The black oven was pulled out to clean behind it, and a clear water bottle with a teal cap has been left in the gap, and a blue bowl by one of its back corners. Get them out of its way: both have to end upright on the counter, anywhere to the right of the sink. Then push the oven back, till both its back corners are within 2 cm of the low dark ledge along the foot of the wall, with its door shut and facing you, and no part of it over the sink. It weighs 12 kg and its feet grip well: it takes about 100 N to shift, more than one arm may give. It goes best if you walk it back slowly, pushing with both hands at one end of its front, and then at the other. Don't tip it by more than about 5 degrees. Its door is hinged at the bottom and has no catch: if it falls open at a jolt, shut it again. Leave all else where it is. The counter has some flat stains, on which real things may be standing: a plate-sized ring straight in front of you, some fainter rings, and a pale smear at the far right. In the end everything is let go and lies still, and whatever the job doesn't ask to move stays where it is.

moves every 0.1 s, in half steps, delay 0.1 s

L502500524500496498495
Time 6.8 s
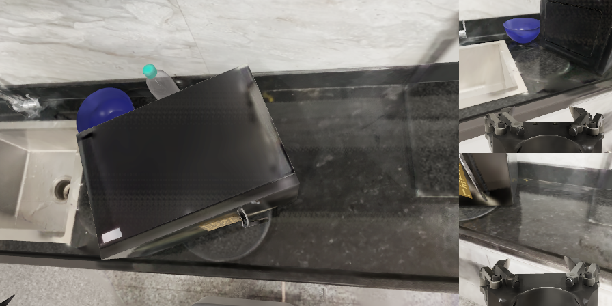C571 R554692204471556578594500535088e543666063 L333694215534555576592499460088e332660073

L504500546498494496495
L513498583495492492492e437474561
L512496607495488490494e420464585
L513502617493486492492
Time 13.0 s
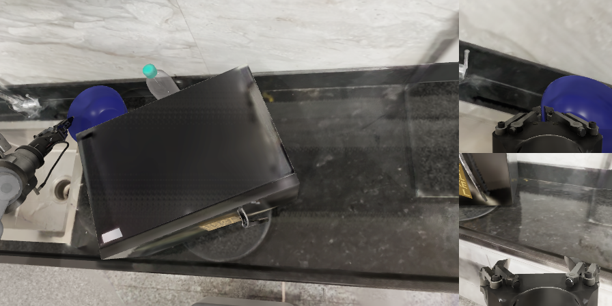C571 R554692204471556578594500535088e543666063 L344696341509559580596473508004e324637192

L490446495
L483424491
L479386490
L479366484
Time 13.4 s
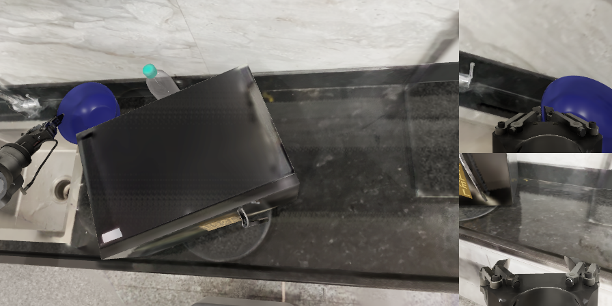C571 R554692204471556578594500535088e543666063 L341683339509560579596474508004e323632190

L483352483e496436476
L488350481e502432480
L492356475
L502356470502502502496
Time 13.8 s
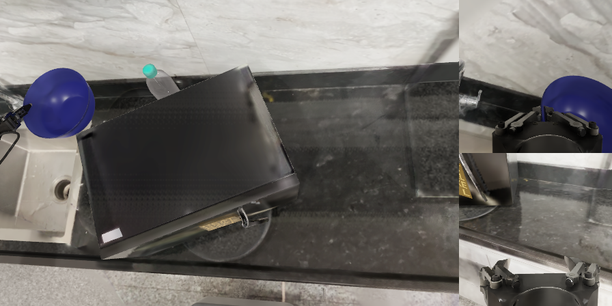C571 R554692204471556578594500535088e543666063 L340655335510559580596472508004e324618185

L525368458500504502496e541358455
L534376447500504504496
L563410435500508504496
L587438429500510504496
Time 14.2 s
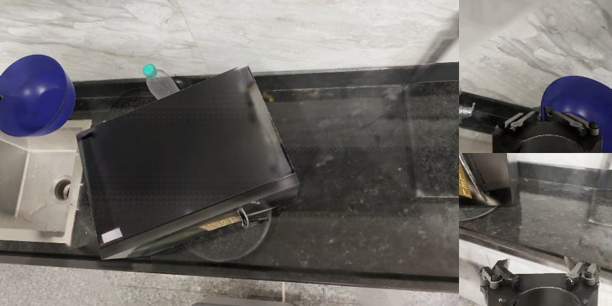C571 R554692204471556578594500535088e543666063 L349630325514558580596472504004e329598176

L613472427498512502496
L625486428500514500496
L631496429500516500496
L631502431500516500496
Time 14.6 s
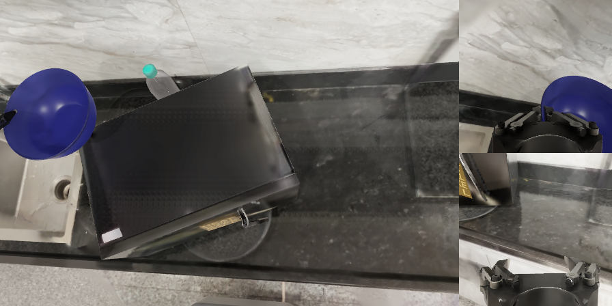C571 R554692204471556578594500535088e543666063 L372626311520559578596473496004e329591168

L633506435500514500496
L635508437500514500496
L638508439500516502496
L634508441500516502496
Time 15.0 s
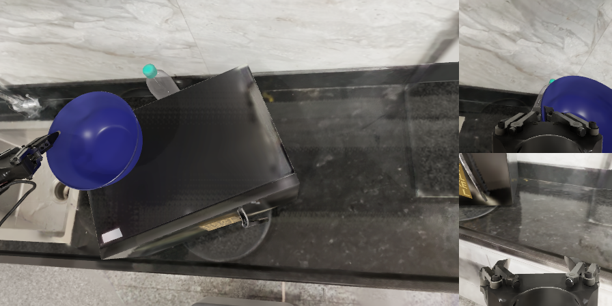C571 R554692204471556578594500535088e543666063 L402627298528559576595473486004e331587165

L634508443500516500496
L634508445500516500496e522492524
L634508447498514502496e508522554
L640510447498514500496
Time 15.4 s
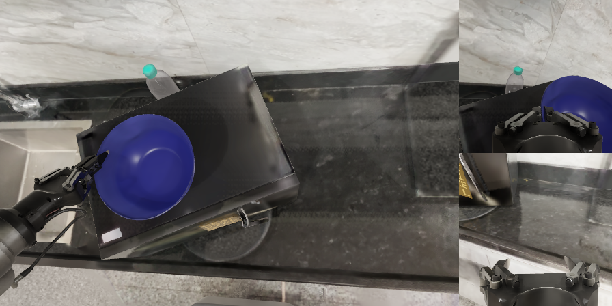C571 R554692204471556578594500535088e543666063 L424628288533559574594475478004e335587170

L646506448500516498496
L646506448498516498496
L645506452498514498496e550540596
L647504454498514496496
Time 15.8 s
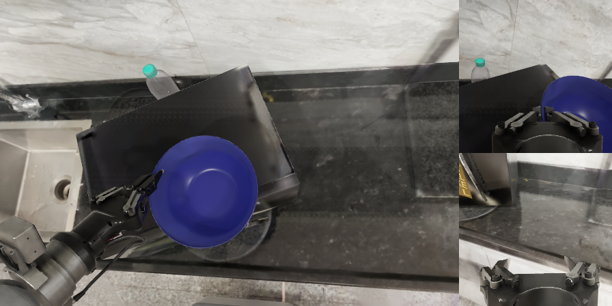C571 R554692204471556578594500535088e543666063 L452629279540559570592475470004e342593186

L643500461500512498496
L642498465500510498496
L640504467498508498496e600512566
L640508469498508498496e607516562
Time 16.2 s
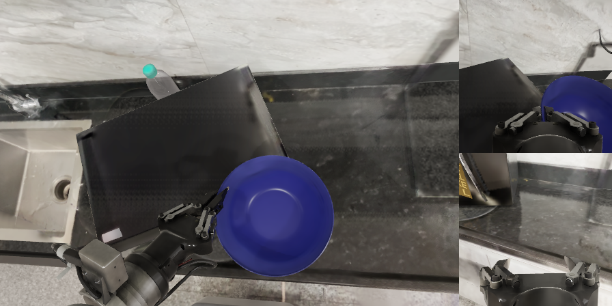C571 R554692204471556578594500535088e543666063 L480629271545559567589474463004e359595200

L640518473498508498496
L636528473500506500496
L617560483500504500496e602546550
L603590488e591574555
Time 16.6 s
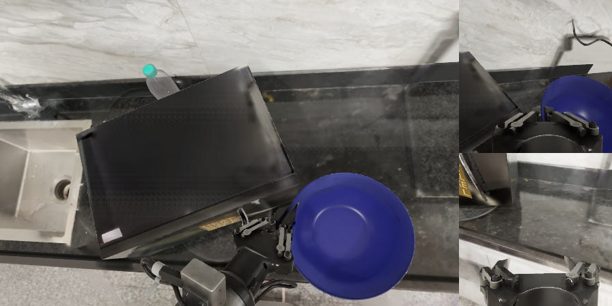C571 R554692204471556578594500535088e543666063 L507633265548558566587475458004e379599209

L573626490494502498496
L552636492
L524650502e523588536
L514658499e519596535
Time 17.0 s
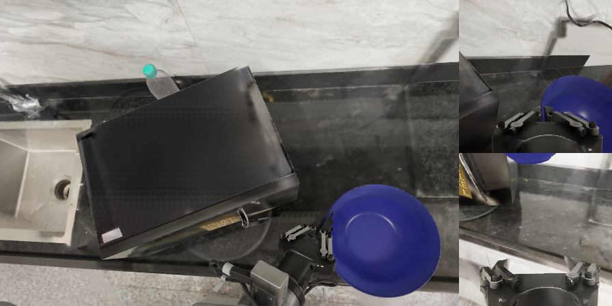C571 R554692204471556578594500535088e543666063 L518657265549557565587473458004e390612217

L506660496
L504656496
L502644496
L500632496
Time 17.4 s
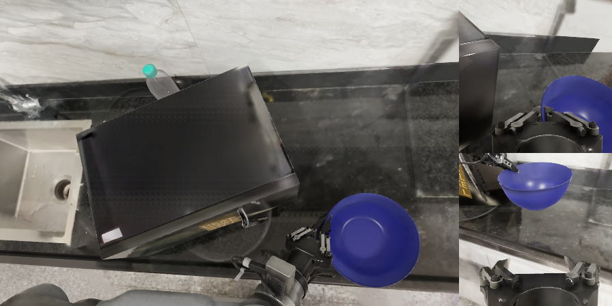C571 R554692204471556578594500535088e543666063 L520686265549558565587473459004e393628221

L500600496e505568510
L498576498e501562508
L498554500
L498542502
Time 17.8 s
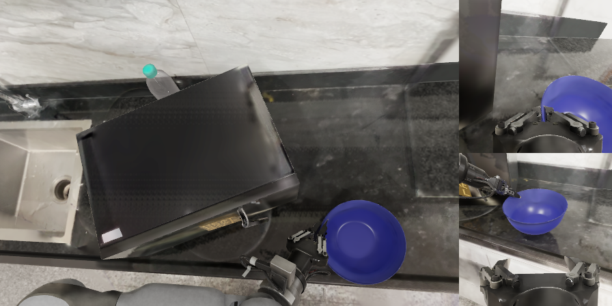C571 R554692204471556578594500535088e543666063 L520701264549559564587473458004e394638223

L498526502
L498512502e498516500
L498504502e496512500
L498506502
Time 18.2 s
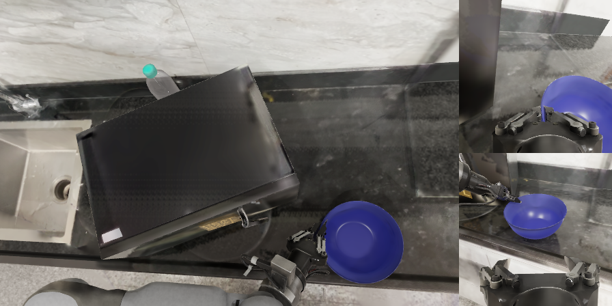C571 R554692204471556578594500535088e543666063 L520704264549559564587473458004e395641223

L496504502
L498504502
L498504502
L498504502
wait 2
L498502500500502500538
L498502500500502500538
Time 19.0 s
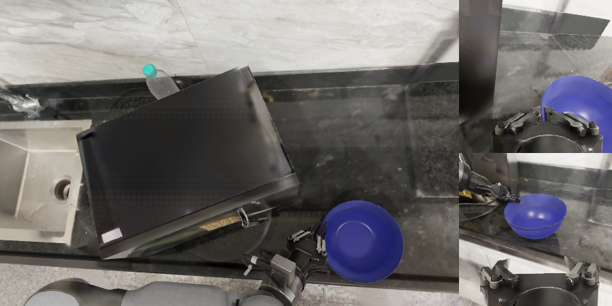C571 R554692204471556578594500535088e543666063 L520704264549559564587473458010e395641223

L500500500502500500531
L504498496502500500511
L504500496
hold
